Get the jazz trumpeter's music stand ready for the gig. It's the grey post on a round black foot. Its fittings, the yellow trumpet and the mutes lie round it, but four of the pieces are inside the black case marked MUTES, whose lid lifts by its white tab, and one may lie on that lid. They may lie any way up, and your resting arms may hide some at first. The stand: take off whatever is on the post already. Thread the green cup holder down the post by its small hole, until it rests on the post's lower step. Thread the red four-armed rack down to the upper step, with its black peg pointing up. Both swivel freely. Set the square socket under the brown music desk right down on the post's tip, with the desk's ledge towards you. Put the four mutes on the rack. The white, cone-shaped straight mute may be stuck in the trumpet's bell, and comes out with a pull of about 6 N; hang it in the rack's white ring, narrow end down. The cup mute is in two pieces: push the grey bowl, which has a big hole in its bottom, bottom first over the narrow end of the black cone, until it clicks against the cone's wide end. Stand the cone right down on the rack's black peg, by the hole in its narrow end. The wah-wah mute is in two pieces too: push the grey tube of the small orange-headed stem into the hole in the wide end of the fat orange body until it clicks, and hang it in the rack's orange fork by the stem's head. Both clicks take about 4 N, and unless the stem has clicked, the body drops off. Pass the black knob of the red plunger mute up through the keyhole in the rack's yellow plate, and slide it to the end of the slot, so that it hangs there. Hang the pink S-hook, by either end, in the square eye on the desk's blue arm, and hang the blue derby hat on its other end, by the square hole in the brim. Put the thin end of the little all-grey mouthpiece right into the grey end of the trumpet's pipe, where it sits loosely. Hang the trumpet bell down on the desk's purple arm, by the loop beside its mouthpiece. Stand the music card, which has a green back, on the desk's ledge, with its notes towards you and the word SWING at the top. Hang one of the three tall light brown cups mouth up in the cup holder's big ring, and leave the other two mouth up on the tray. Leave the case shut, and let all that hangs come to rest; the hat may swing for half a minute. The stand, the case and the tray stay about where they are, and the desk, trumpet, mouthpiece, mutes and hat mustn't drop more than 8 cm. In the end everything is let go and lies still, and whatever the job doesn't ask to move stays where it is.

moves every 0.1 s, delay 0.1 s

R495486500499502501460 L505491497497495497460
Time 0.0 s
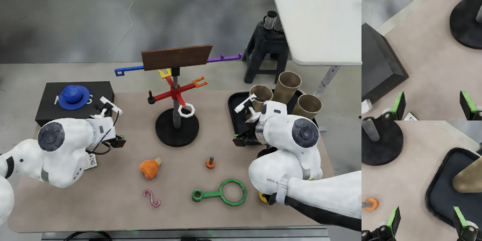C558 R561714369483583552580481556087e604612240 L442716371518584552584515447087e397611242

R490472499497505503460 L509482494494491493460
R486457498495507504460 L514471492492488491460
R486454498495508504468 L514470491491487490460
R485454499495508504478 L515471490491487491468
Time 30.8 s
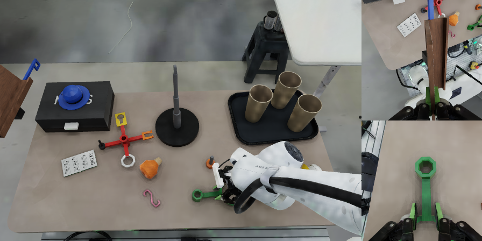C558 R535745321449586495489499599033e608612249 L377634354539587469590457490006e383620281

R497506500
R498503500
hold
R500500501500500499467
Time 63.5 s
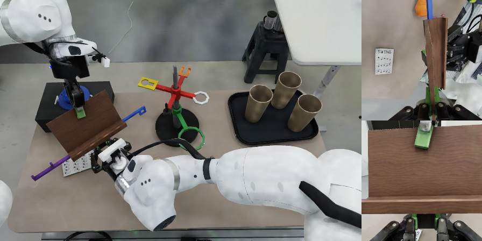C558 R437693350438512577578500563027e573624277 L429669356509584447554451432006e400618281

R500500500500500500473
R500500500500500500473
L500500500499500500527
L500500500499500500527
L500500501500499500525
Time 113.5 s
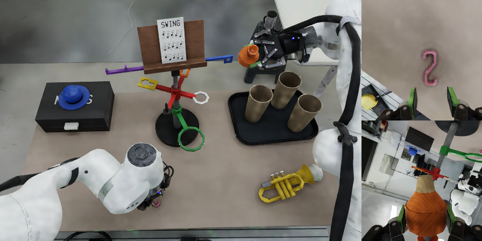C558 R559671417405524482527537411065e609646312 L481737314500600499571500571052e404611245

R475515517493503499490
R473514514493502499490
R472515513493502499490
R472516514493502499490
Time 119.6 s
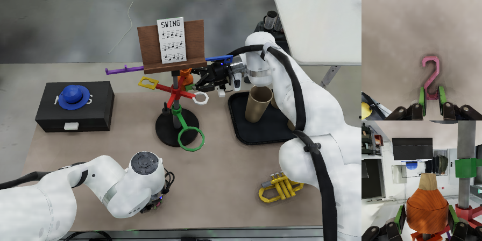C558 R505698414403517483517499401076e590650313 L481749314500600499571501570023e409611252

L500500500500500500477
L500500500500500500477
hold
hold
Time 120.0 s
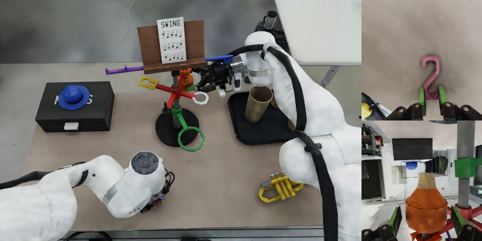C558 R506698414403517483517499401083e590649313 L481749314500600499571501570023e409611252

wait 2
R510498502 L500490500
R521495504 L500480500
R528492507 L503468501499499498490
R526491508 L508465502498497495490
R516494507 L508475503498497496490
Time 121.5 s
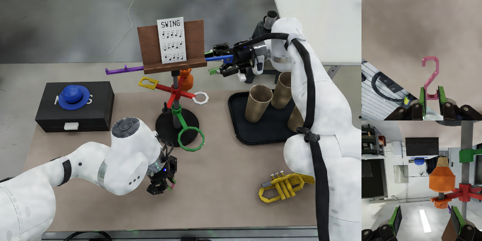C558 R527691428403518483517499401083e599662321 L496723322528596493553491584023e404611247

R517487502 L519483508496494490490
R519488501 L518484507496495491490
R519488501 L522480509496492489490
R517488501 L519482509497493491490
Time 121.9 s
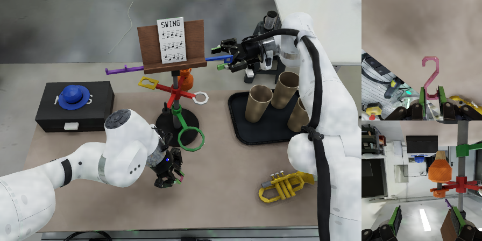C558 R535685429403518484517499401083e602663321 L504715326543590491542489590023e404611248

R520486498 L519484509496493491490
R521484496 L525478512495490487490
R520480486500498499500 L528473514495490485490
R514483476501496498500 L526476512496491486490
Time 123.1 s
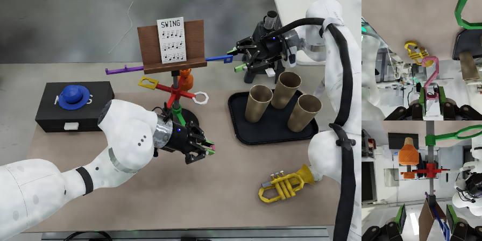C558 R546671410406523475525500403065e605642309 L529690339580560501502496600023e407611254

R501498474501498499484 L520479512496491489490
R501499477500498499494e503482483 L519481508498493491490
R501497475500499498500e503481480 L509495502499497496490
R501500472500498499500
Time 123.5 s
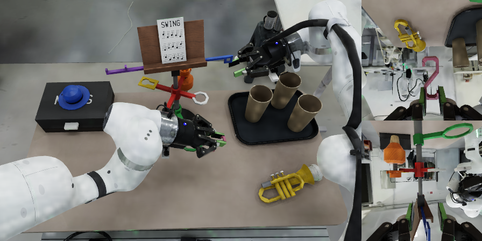C558 R546669399407526472528499404044e605633300 L536684343586550507492501600023e409612256

R501502464501497499500
R500502463 L501498499
R500506465 L501498499
R500508466500499501500
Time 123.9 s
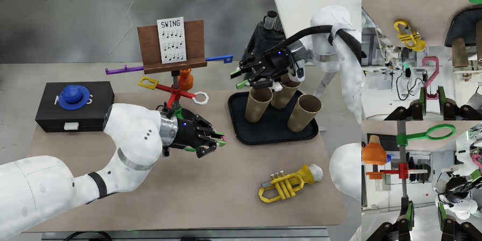C558 R547670386409527470531499405044e605626292 L536684343587549507492501600023e410612256

R500510467
R500511468500500502500
R500514468500502502500
R500515468500503503500
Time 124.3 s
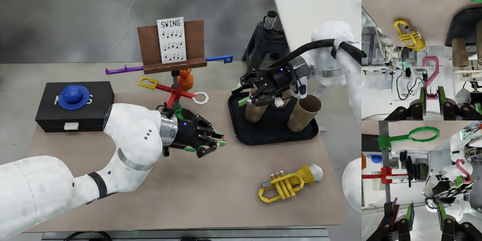C558 R547674373408525469532500405044e605620282 L536684343587549507492501600023e410612256

R499516470500503504500
R498517471500503505500
R498520473499505506500
R498520474499506507500
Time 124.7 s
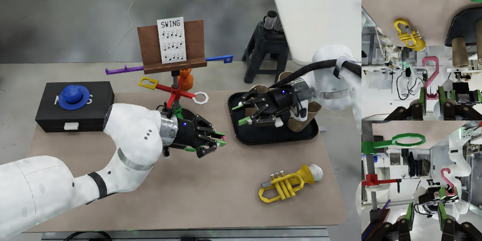C558 R546682360406520472529500404044e605616272 L536684343587549507492501600023e410612256

R498520474500507508500
R498519476499508508500
R498511486499506506500
R499508489500506506500
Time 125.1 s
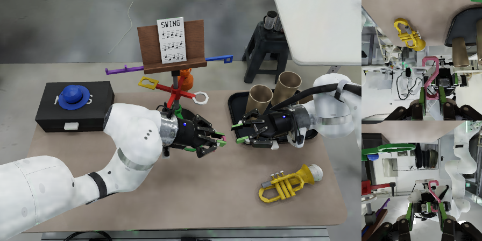C558 R545690350402510481519501402044e606614266 L536684343587549507492501600023e410612256

R498508490500506507500
R499512486499507508500
R500506493500504504500
R495499499500502502500
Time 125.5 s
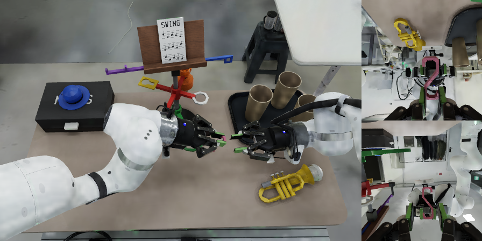C558 R544695345401501488512502401044e606614264 L536684343587549507492501600023e410612256

R491497500
R489501498
R492500499501502501500
R494499499
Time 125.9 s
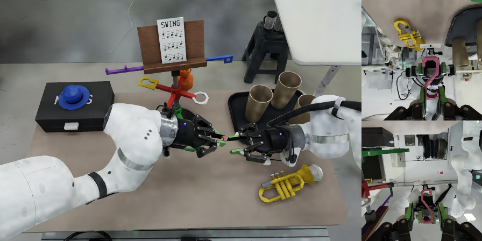C558 R541695344401500489511502401044e606613264 L536684343587549507492501600023e410612256

R493500498
R492500499
R494500501500501501500
R498499501
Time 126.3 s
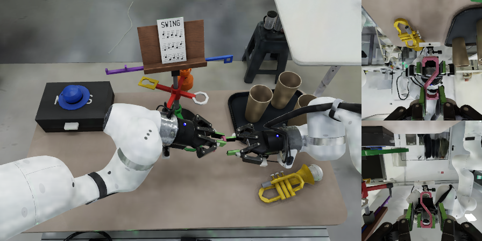C558 R539695343400499490510502400044e605613263 L536684343587549507492501600023e410612256

hold
hold
hold
R492500500
R484500498499500500500
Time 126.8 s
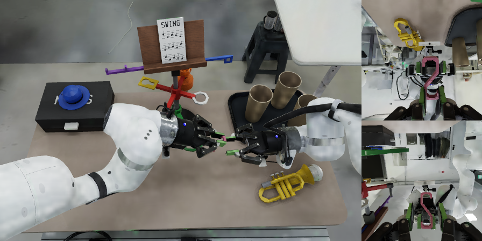C558 R538695343400499491509502400044e605613263 L536684343587549507492501600023e410612256

R481501497
R490500499
R495500500
R493500500
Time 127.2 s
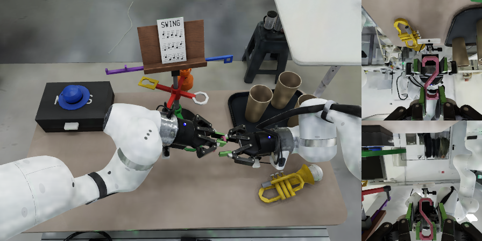C558 R532695342400499491509502400044e604613262 L536684343587549507492501600023e410612256

R490500500
R492500500
R494500500
R493500500
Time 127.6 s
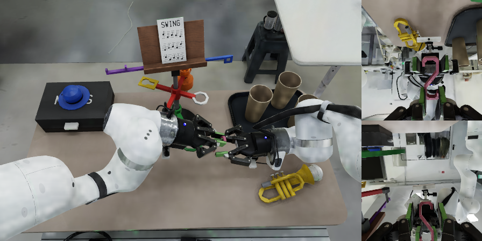C558 R529695342400499491509501400044e603613262 L536684343587549507492501600023e410612256

R492500499
R495500500
hold
R500500500500500499460
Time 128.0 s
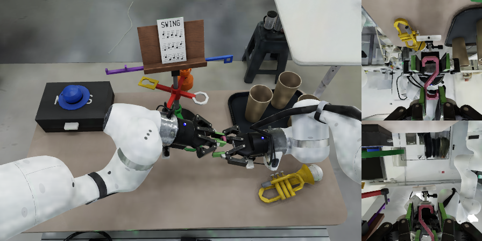C558 R527695342400499491509501400044e603613262 L536684343587549507492501600023e410612256

R500500500500500499460
R500499500500500500460
R500500500500500500469
R500500500500500500476
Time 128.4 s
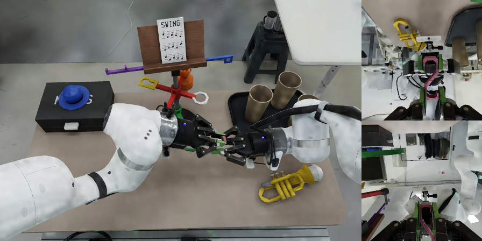C558 R527695342400499491509501400023e603613262 L536684343587549507492501600023e410612256

R500500500500500500476
R500500500500500500476 L500500500500501500529
L500500500500501500529
L500500500500500500529
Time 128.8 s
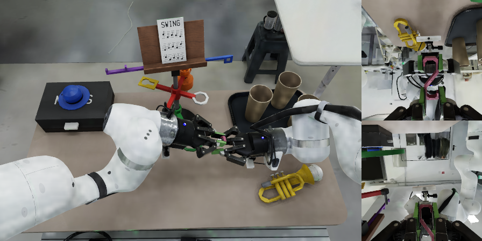C558 R527695342400499491509501400023e603613262 L536684343587549506493501600028e409612256

L499500502500499501520
L491495500500500501511
L482489498
L471486497
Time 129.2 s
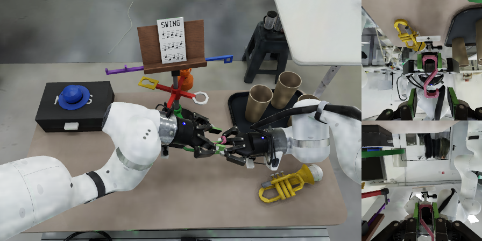C558 R527695342400499491509501400023e603613262 L533681343587550506492500600053e407611253

L468487496
R504494512500499496490 L468498497501501499500
R509488523500499492490 L468507498502502498500
R512483530501499490490 L468514499503503498500
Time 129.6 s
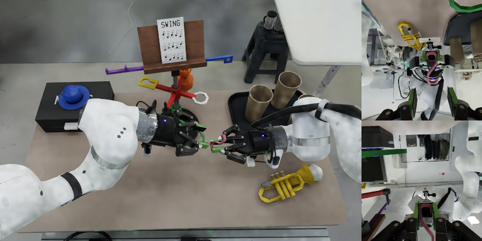C558 R528694345400503490510501400023e603613262 L521679342587549506493499600053e401610247

R512484526501499491490 L469510499503503499500
R511487525500499491490 L468509500503504499535
R511486527500499490490 L467511500503504499535
R512486528500499490490 L467510502504505500532
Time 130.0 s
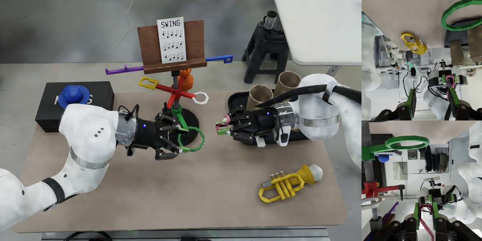C558 R533687357402517490510501401023e603613262 L508683342588547504498495600060e396610244

R512486528500498491490 L468509502504505501522
R512487528500498491490 L468507504504505501513
R511487527500499491490 L467508505505506501500
R510487525501499491490 L468508506505506502500
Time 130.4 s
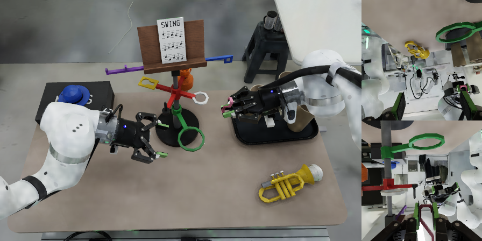C558 R538681369405530489512500401023e603614266 L494687344588548501505488599087e393611242

R510488523501499492490 L468507507505506503500
R509490522500499493490 L468506509505507503500
R509491520499499493490 L469505511505508503500
R508491517500499494490 L469505514506508504500
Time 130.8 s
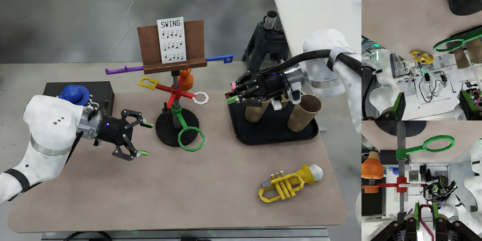C558 R541676378409540488513500401023e603615271 L481690347586551497515480597087e392611243

R507491515500499494490 L470505514506508505500
R507493514500499495490 L470504514506508506500
R507493513500499495490 L470505515506509506500
R505494512500499496490 L471504517506509506500
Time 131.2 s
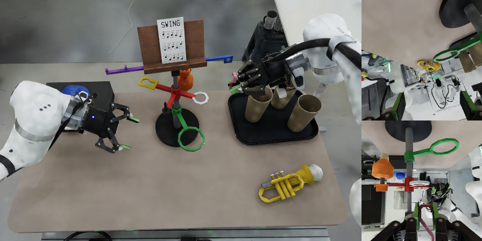C558 R544672385413548488513500401023e603617275 L468692353581558492529473592087e393611248

R503495511500499497490 L471504518506509506500
R499497511 L472503519507510507500
R497499510 L472504519507510507500
R495500508 L473503520506509507500
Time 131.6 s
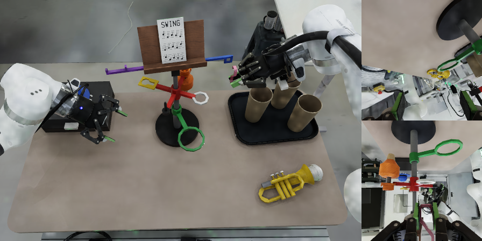C558 R544671389415550487514499401023e603619279 L456694360573567488544467584087e395611255

R495499507 L472504520506509507500
R495499507 L473503521506510508500
R495500507 L474503521506510508500
R497500504 L474503522506510508500
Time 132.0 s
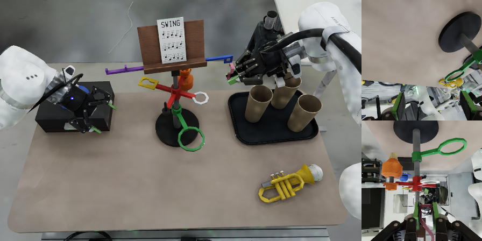C558 R542671392415550487514499401023e602620282 L444695369564576485559465573087e397612263

R499500502 L474504522506510508500
L474504523506510509500
L475503523506510509500
L475503523506510508500
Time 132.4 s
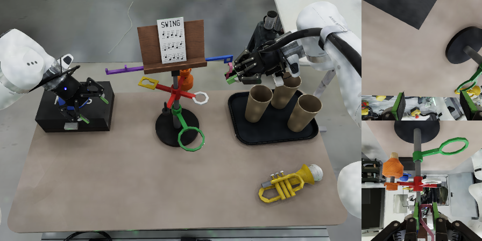C558 R542671392415551487515499401023e602620283 L433697378551584485573466560087e400614271

L475504523505511508500
L475505524505511509500
L476504525506510509500
L476504525506510508500
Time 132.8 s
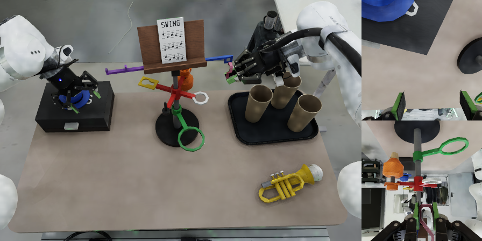C558 R542671393415551487514499401023e602620283 L423699388538591486585472544087e402618280

L475505524506510508500
L476506525505510509500
L477505525505510509500
L476504526505510509500
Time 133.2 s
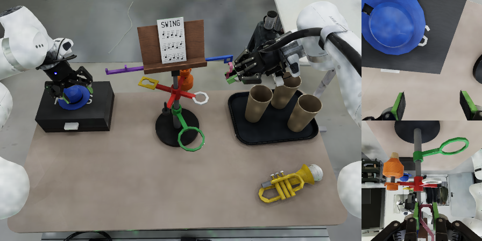C558 R542671393415551487514499401023e602620283 L412701399522597489595481526087e404622288

L476505526505510508500
L477506526505510508500
L477506525505510508500
L487503515503506505500
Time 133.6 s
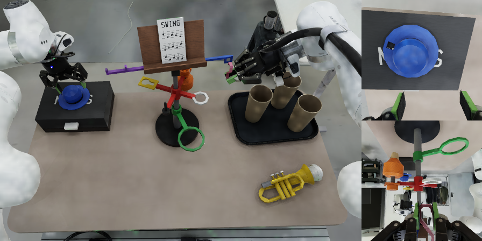C558 R542671393415551487514499401023e602620283 L403703408511599494599490512087e405626293

L489503513503505504500
L487503514503506505500
L485505516503506505500
L492503510501504503500
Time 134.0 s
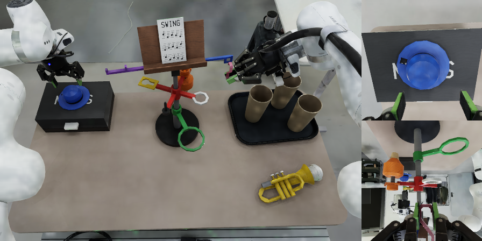C558 R542671393415551487514499401023e602620283 L397704414503600498600497503087e405628297

L496505505
L498509502
L498512503501501501500
L498509503
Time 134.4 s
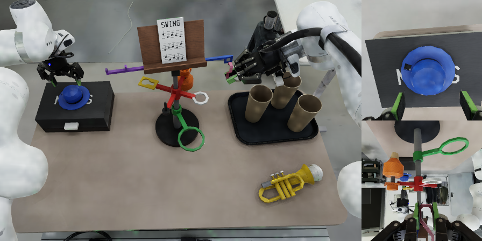C558 R542671393415551487514499401023e602620283 L396707416501600498600499501087e405630299

L499507501
L499506501
L499507502500501501500
L499507502
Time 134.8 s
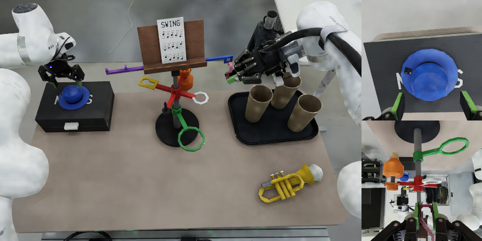C558 R542671393415551487514499401023e602620283 L395710417501600499600499500087e405630299

L499504501
hold
hold
hold
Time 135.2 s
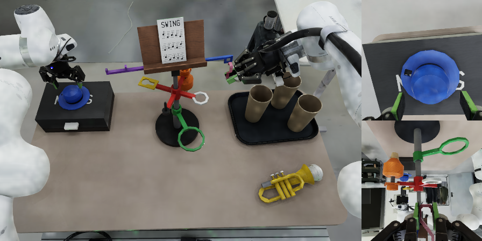C558 R542671393415551487514499401023e602620283 L395711417500600499600500500087e406630299

hold
R500500501 L499503500501494500500
R499500503500501501490 L499505500500487500500
R499500505 L500507500500483500500
R499500507 L501507501500481500500
R499500507 L500507501500483500500
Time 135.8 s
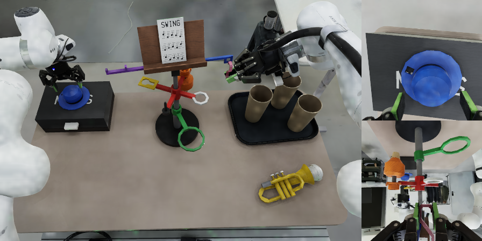C558 R542671394414550488514499401023e602621283 L394713417500600499598500520087e406630299

R499500507 L500506500500485500500
R499500506 L500505500500488500500
R499500506 L501505500500490500500
R499500506 L501509501500494500500
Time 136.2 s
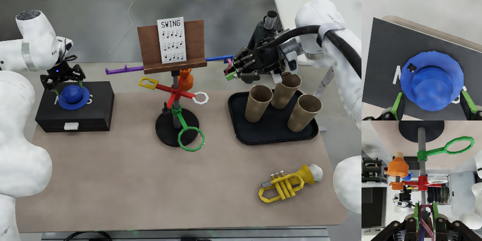C558 R541671397414550488513499401023e602622286 L394716417500600499591500541087e407631300

R499500506 L500511501
R499500504 L501509501
R499502501 L501506501
R500503500 L501505501
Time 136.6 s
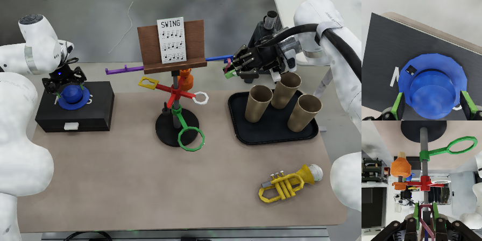C558 R541671399414550488514499401023e602623288 L394719417500600499590500543087e407631300

R500504500 L501508500
R500504500 L500508501
R500505500 L501507501
R500504500 L501505501
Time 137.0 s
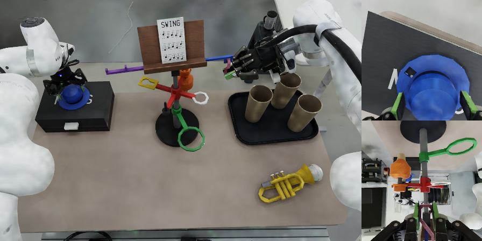C558 R541672398414550487514499401023e602623288 L394722417500600499590501543087e407632301

L501503501
hold
R500500501500501500521 L500500501500500500460
R500500501500501500521 L500500501500500500460
